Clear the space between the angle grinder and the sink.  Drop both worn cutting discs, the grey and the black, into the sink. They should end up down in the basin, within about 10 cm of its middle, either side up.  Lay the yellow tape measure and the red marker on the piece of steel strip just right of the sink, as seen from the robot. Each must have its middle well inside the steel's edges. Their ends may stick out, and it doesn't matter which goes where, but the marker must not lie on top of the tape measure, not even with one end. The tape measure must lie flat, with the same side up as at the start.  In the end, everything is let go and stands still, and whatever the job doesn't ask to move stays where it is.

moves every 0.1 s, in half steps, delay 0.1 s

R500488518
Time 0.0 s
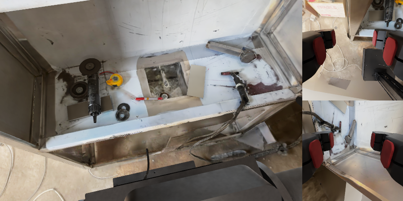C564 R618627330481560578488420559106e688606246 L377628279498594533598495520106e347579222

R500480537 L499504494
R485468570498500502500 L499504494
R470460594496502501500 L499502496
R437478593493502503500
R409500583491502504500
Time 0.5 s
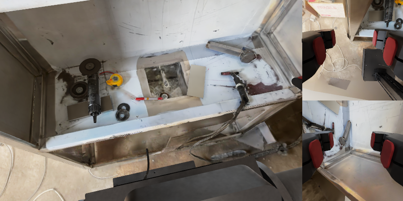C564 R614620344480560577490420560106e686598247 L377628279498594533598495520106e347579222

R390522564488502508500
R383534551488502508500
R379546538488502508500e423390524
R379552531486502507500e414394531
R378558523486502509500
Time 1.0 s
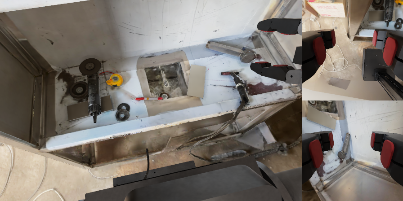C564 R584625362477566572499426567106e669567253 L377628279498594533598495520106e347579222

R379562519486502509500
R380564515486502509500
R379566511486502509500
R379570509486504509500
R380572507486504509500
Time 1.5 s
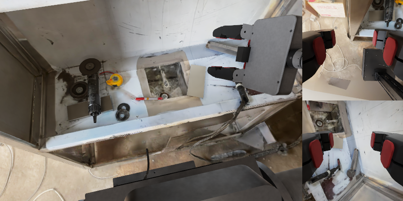C564 R552640367472571564508435576106e644548267 L377628279498594533598495520106e347579222

R382572505485502511500
R382572505483502511500
R383574504483504511500
R383576502483504513500
R383576502481502514500
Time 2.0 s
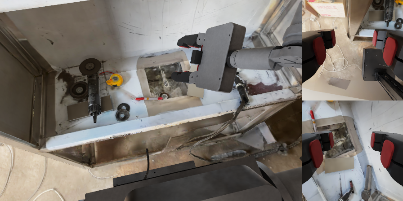C564 R522657371466575556519447583106e616543283 L377628279498594533598495520106e347579222

R383576502481504514500
R383578502481504514500
R381578501481504514500
R383576504478504516500
R385578502476504515500
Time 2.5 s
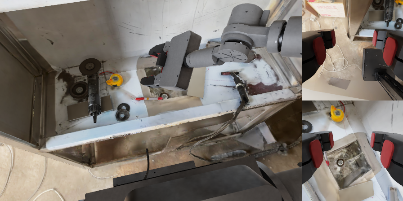C564 R492674375458578546529464589106e595553303 L377628279498594533598495520106e347579222

R384576506475506519500
R384576508475506521500
R391572513473506521500
R397566515473506521500
R425552506479504514500
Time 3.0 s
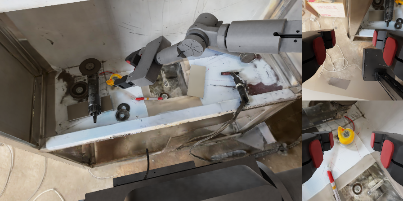C564 R463691381445577533539489591106e583576323 L377628279498594533598495520106e347579222

R449538497484502509500
R477522493491500504500
R491508492
R498504491
R498504491
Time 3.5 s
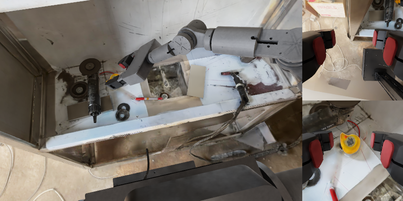C564 R454697382441576527541499591106e580589329 L377628279498594533598495520106e347579222

R496504489
R496504491
R499502496
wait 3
R494510499
R488516499
R486522499
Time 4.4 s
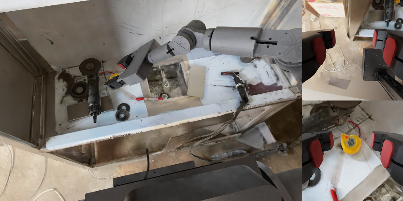C564 R453698382441576527541499591106e579590329 L377628279498594533598495520106e347579222

R484526499
R487530501500500500483
R489532502500500500483
R500500500500500500514
R500500500
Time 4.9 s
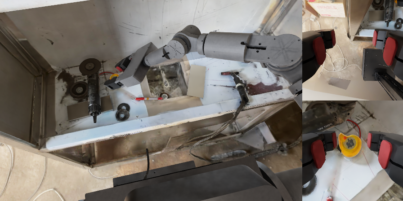C564 R451704382441576527541500591092e576594330 L377628279498594533598495520106e347579222

R502506498
R500502502500500500514
hold
R500502500500500500506
hold
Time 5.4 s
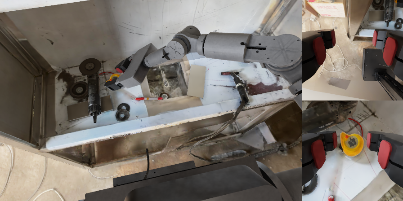C564 R451703382441577526541500591092e576594330 L377628279498594533598495520106e347579222

hold
R500500500500500500510
hold
hold
R500500502500500500511
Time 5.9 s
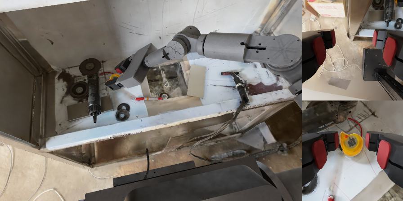C564 R451704382441577526541500591088e576594330 L377628279498594533598495520106e347579222

hold
R500500500500500500509
hold
hold
R500500500500500500514
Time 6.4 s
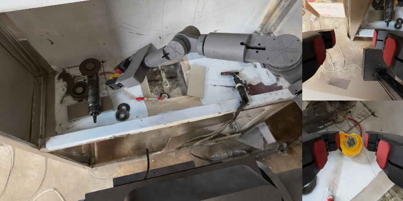C564 R451704383441577527541499591085e576594330 L377628279498594533598495520106e347579222

hold
R500498500500500500505
R500500500500500500505
hold
R500500500500500500509
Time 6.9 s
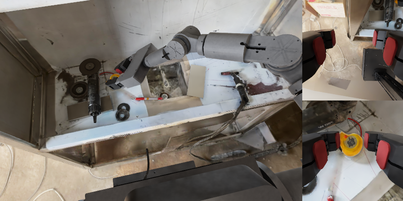C564 R451704383441577527541499591084e576594330 L377628279498594533598495520106e347579222

hold
hold
R500500500500500500508
hold
R500500500500500500511
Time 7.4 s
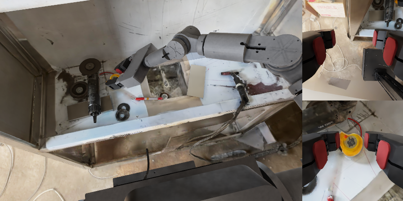C564 R451704383441577527541499591085e576594330 L377628279498594533598495520106e347579222

hold
hold
R500500500500500500511
hold
R500500500500500500507
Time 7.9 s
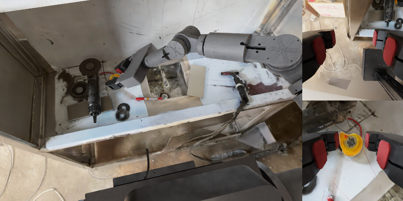C564 R451704383441577527541499591086e576594330 L377628279498594533598495520106e347579222

hold
hold
R500500500500500500511
hold
hold
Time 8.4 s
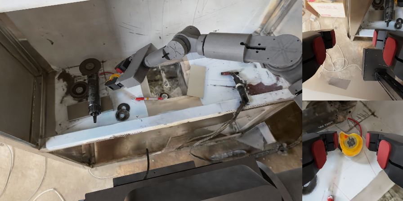C564 R451704383441577527541499591087e576594330 L377628279498594533598495520106e347579222

R500500500500500500507
hold
R500500500500500500510
hold
hold
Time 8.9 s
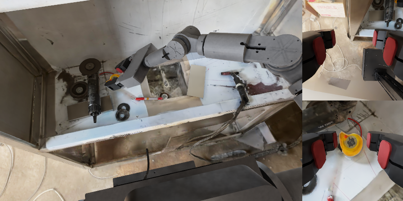C564 R451704383441577527541499591091e576594330 L377628279498594533598495520106e347579222

R500500500500500500512
hold
R500500500500500500506
hold
hold
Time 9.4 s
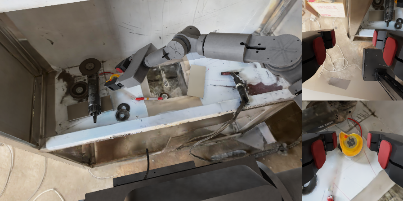C564 R451704383441577527541499591093e576594330 L377628279498594533598495520106e347579222

R500500500500500500511
hold
hold
R500500500500500500507
R497498495502500500505
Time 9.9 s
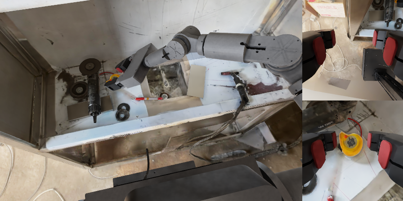C564 R451704383441577527541499591086e576594330 L377628279498594533598495520106e347579222

R494498489502500500517
R492506488500500500496
R493514494500500500506
R494516499500500500482
R498516502500500500479
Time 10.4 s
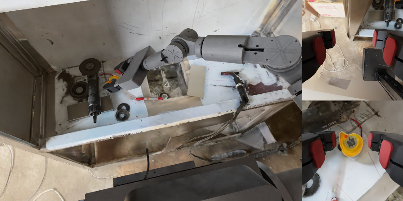C564 R449705380441576527541499591096e575594329 L377628279498594533598495520106e347579222

R500510500500500500460
R500504500500500500460
R500500500500500500460
R500500500500500500468
R500500500502500500472
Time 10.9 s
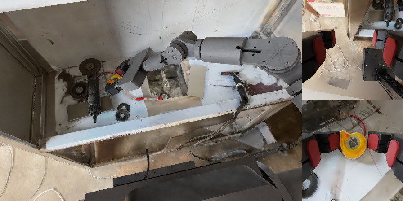C564 R449707380441577527541499591041e574596329 L377628279498594533598495520106e347579222

R500500500500500500472
R500498500500500500472
hold
hold
hold
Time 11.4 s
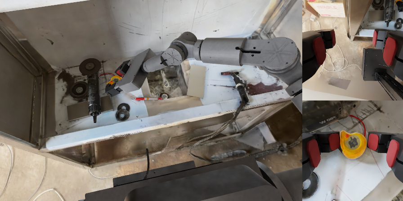C564 R449708380441577526541500591041e575596329 L377628279498594533598495520106e347579222

hold
R516492503
R533484507
R565468514
R589454523
R608456529
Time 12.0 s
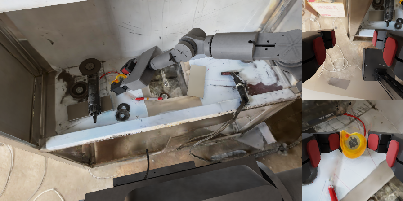C564 R459704381441577526540500591041e584591331 L377628279498594533598495520106e347579222

R615462527
R622478524500504500490
R624490522
R624496521500504500490
R624496521
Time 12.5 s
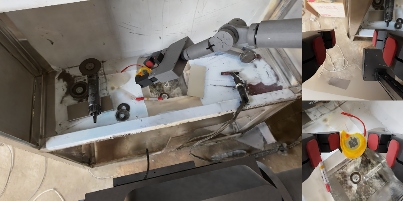C564 R489698386442577527542500591041e611583332 L377628279498594533598495520106e347579222

R624496521502504500490
R626498521
R624498521500504500490
R625498519500506500490
R625498517
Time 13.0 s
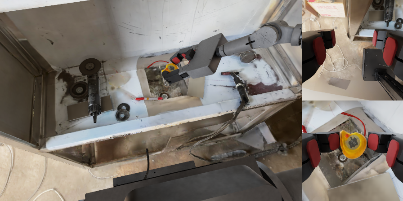C564 R521697391443577529545499589041e639585327 L377628279498594533598495520106e347579222

R625498517500504500490
R625498519
R625500517500504500490
R600520511
R574536510498504502490
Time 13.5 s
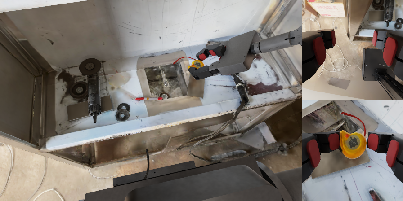C564 R550696395444576531547498588041e661589316 L377628279498594533598495520106e347579222

R538540504
R516534501
R504518501e495498503
R500506500e494492501
hold
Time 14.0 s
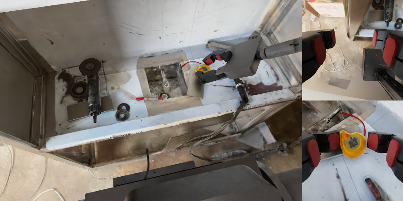C564 R561706396444577531549500587041e665594314 L377628279498594533598495520106e347579222

hold
hold
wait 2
R494498501
R487496501
R485498503
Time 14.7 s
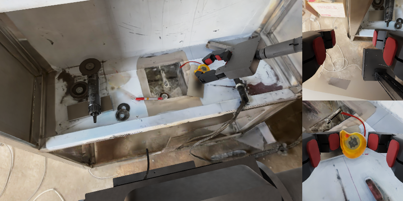C564 R560705396444577531548500587041e664594314 L377628279498594533598495520106e347579222

R487504503
R493502503
hold
hold
hold
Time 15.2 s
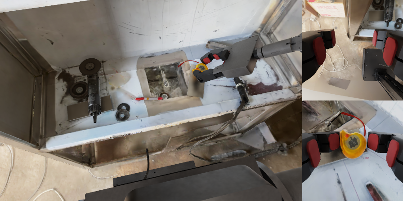C564 R558705397444577531548500587041e663593315 L377628279498594533598495520106e347579222

hold
R500502500500500500540
R500502498500500500540
R500500498500500500540
R500500500500500500535
R500500500500500500540
R500500500500500498516
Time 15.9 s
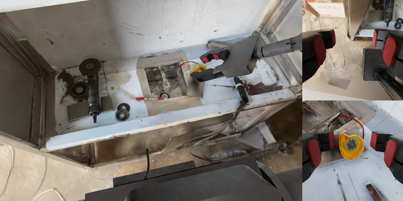C564 R558704397444576532549500587098e663593315 L377628279498594533598495520106e347579222

hold
R500500500502498500506
hold
hold
hold
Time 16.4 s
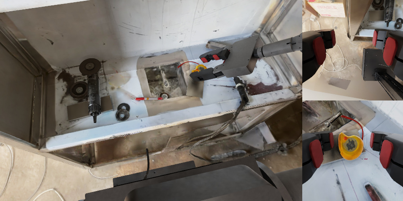C564 R558704397444576532548499588106e663593315 L377628279498594533598495520106e347579222

R502482498
R504464499
R493446486503490503500
R482434480509482506500
R467460471513472507500
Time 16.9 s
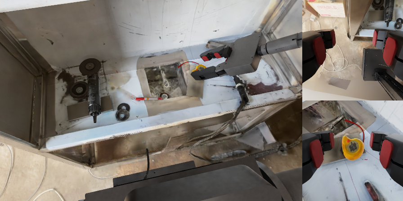C564 R557699395443576531546499589106e664591313 L377628279498594533598495520106e347579222

R455486464516466510500
R451498463516464512500
R451502461516464512500e497524514
R449498462516464512500e490516518
R450498465516466512500
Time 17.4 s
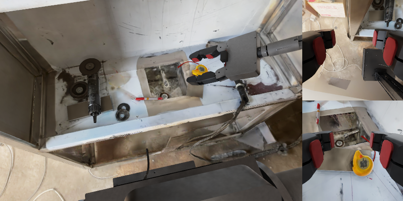C564 R546692387429567521517487598106e667598313 L377628279498594533598495520106e347579222

R448496464516464512500
R449498462516464512500
R443502459516464512500
R439500458516464512500e454516543
R424508461512472509500e443504545
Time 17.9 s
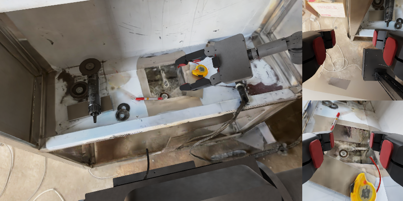C564 R531693376418556503484471594106e662606321 L377628279498594533598495520106e347579222

R409512468509480506500
R427512478503490503500
R453512488
R480506498
R494502499e491492502
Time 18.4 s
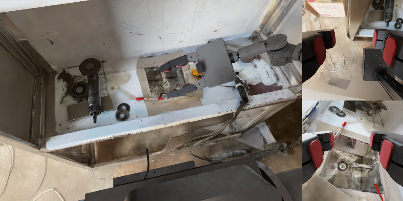C564 R515695370416554496473465590106e652608329 L377628279498594533598495520106e347579222

Re494490501
hold
R499496504
hold
hold
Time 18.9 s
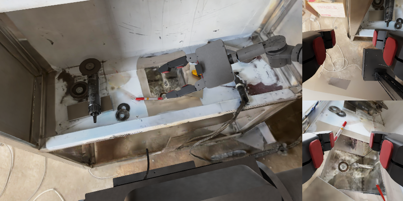C564 R514696370416554496474466590106e651607329 L377628279498594533598495520106e347579222

hold
hold
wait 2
R496514501
R489530502
R484532501
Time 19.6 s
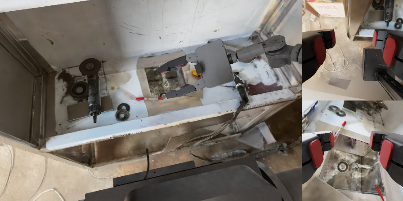C564 R514697371416554496473465590106e650608330 L377628279498594533598495520106e347579222

R480530500
R473516500e468492514
R470506498e466482515
R500500500500500500500
R500500500500500500500
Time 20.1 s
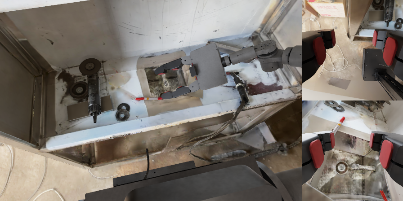C564 R510702372416554497474465590106e646609332 L377628279498594533598495520106e347579222

R496500501
R496502501
hold
hold
R496494499
R494488499
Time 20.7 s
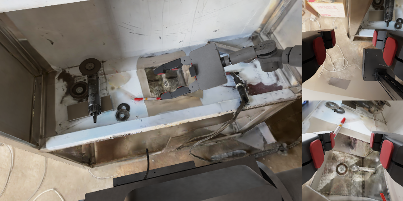C564 R509701371416554496474465590106e645608333 L377628279498594533598495520106e347579222

R482492500
R467498499
R462500498
R462500498
R467490499e471486510
